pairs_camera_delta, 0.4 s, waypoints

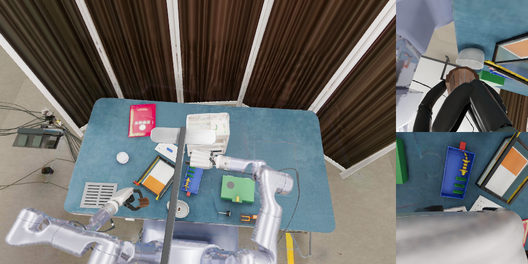R -8 145 1165, -19 40 90, -98 -11 -15, 62, tips -17 89 126, -32 135 145, -31 74 86, -43 74 67, -58 71 57. L -276 337 1175, 83 42 37, 7 -73 68, 43, tips 22 92 122, 45 124 144, 34 77 77, 47 83 63, 62 81 51. Camera 1320, 1 -45 -89

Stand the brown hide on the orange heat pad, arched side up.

R: position x=+6 y=+15 z=-142 rotation rx=+16.3 ry=-19.1 rz=-6.1 grip=-2 | L: position x=+119 y=-53 z=-55 rotation rx=-14.0 ry=+22.6 rz=-7.5 grip=-43 thumb thumb_x=+0 thumb_y=+0 thumb_z=+0
